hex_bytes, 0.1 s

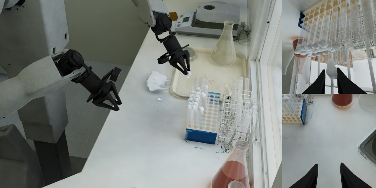R -81 751 929, 70 70 -16, -22 0 -98, 33. L 180 769 1163, 49 71 -51, 71 2 70, 17. Base. Camera 994, 0 60 80, 100 0 0

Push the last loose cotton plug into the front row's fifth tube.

8008008008008008009F07F180B8477F17EA88CDE2800800800
